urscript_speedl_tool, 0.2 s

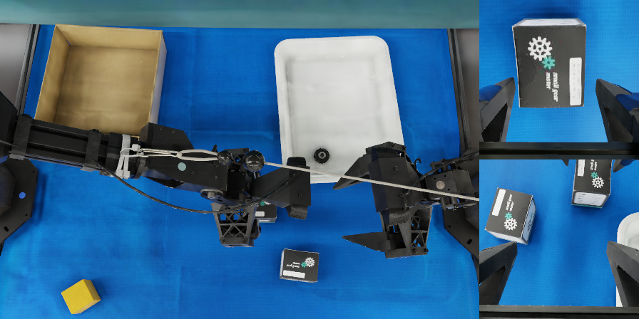R 153 641 120, -66 75 -5, -9 -1 100, 70. L 9 750 148, 24 97 -1, -2 -1 -100, 61. Camera 801, -1 95 30, 100 1 0

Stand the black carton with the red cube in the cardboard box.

speedl(in_tool([0.000, 0.002, -0.001, 0.00, 0.00, 0.00]), a=5) # right
rq_move(1) # right
speedl(in_tool([0.002, 0.000, 0.000, 0.00, 0.00, 0.00]), a=5) # left
rq_move(28) # left
